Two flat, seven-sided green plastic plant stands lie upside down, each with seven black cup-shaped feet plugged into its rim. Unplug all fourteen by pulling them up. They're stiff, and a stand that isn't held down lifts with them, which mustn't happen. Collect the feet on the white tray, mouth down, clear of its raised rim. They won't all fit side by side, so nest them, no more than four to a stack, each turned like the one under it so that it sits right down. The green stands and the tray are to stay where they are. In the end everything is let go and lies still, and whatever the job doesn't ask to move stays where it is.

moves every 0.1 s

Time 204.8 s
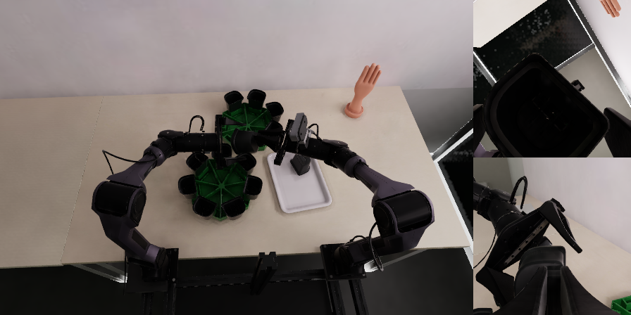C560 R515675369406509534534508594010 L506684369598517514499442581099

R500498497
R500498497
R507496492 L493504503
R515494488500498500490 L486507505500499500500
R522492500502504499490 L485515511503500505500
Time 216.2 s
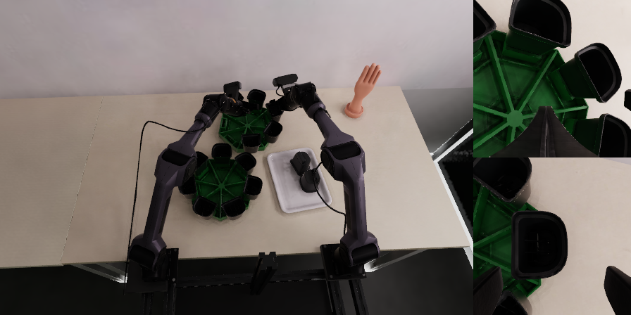C560 R544720435486587547596500529086 L511724431551574545586456474000

R488499515503499501500
R491499512
R492499509502499500500
R494499507
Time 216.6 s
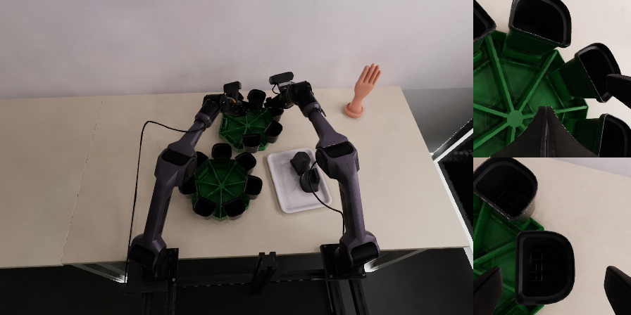C560 R541722439485586549595499530086 L511724431551574545586456474000

R494498506
R494498506501499501500
R495498505
R495498504501499501500
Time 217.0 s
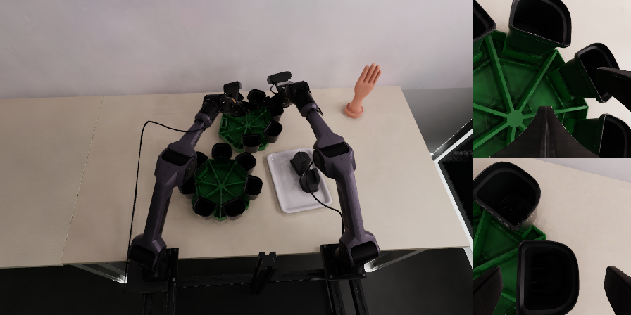C560 R540723442484585550595500531086 L511724431551574545586456474000

R497497502
R498496500
R498494500
R499494500
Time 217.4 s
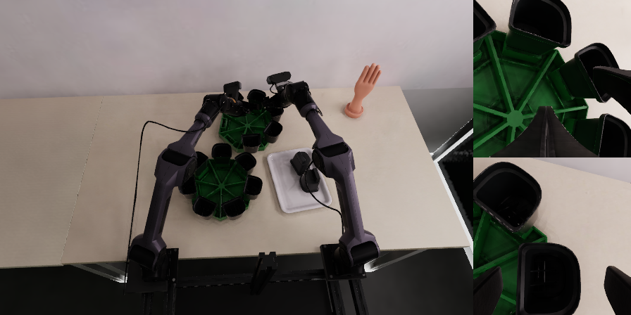C560 R540723442484585550595500531086 L511724431551574545586456474000

R498494500
R499495499
R499495499
R499497499
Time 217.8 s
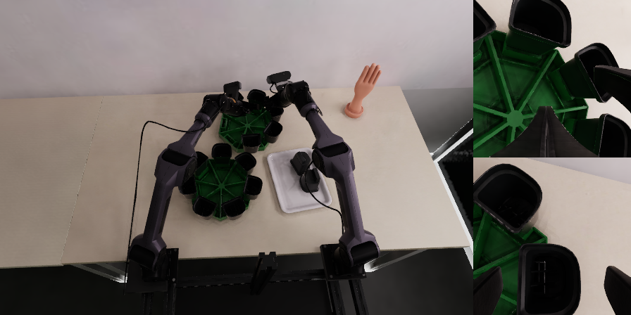C560 R539723442484585550595500531086 L511724431551574545586456474000

R499497499
R499497500
R500497500
R500497500
R500498500
R500498500
R500503500 L500506500
R499509500 L501512500
